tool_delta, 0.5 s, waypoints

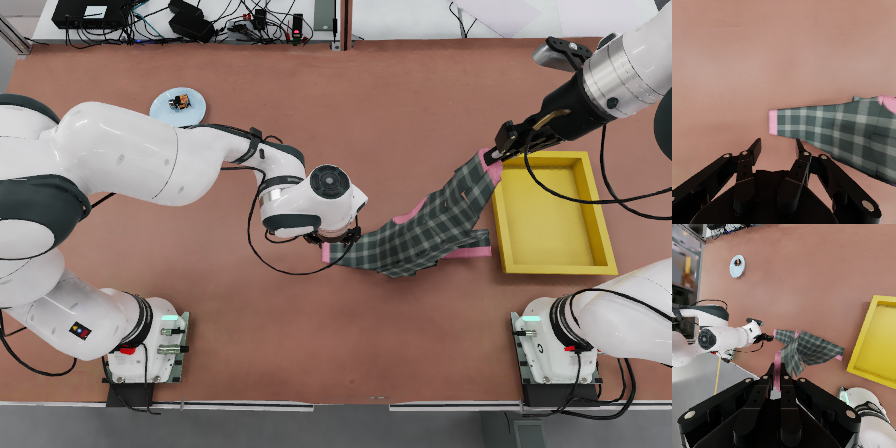R 263 542 326, -43 90 1, 88 42 21, 11. L -15 930 299, 0 100 0, 100 0 1, 59. Camera 1038, -1 93 36, 100 1 0

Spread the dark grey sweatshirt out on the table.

R501498502501499500489 L500500500500500500499
